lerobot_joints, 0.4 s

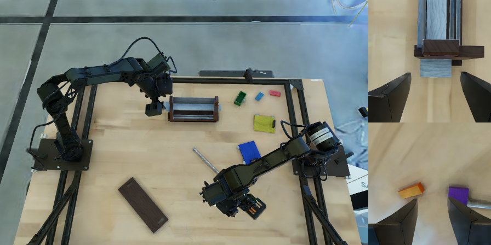R joints 25 114 80 -66 -11 -21, -162 -180 58, -11 -24 -96, 70 67 -25, 32. L joints 37 103 75 -44 12 34, 204 115 100, 0 -37 -93, -100 -1 1, 54. Camera -311 15 1023, 42 1 -91, 2 -100 0
{"right_j1.pos": 25.3, "right_j2.pos": 113.9, "right_j3.pos": 80.1, "right_j4.pos": -66.1, "right_j5.pos": -11.4, "right_j6.pos": -21.1, "right_grip.pos": 40, "left_j1.pos": 37.0, "left_j2.pos": 103.5, "left_j3.pos": 75.0, "left_j4.pos": -43.7, "left_j5.pos": 12.5, "left_j6.pos": 34.2, "left_grip.pos": 67}

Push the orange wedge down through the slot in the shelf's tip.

{"right_j1.pos": 28.1, "right_j2.pos": 113.3, "right_j3.pos": 80.6, "right_j4.pos": -67.5, "right_j5.pos": -11.9, "right_j6.pos": 23.5, "right_grip.pos": 40, "left_j1.pos": 37.0, "left_j2.pos": 103.5, "left_j3.pos": 75.0, "left_j4.pos": -43.7, "left_j5.pos": 12.5, "left_j6.pos": 34.2, "left_grip.pos": 68}
